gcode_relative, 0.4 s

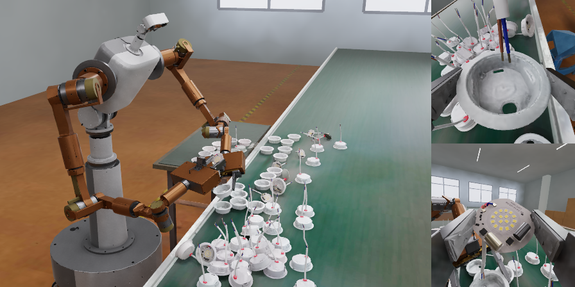R 480 -280 268, 38 88 27, 91 -41 5, 48. L 483 -220 135, 24 -84 -49, -96 -13 -25, 71. Camera 991 -1671 874, -33 88 -34, 94 35 0

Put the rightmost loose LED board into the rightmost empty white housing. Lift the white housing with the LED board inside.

T1 G91 G1 X0.7 Y0.2 Z0.7 A0.0 B-0.3 C0.3 S44.9
T2 G91 G1 X-0.6 Y0.8 Z13.5 A0.0 B0.0 C0.0 S69.0
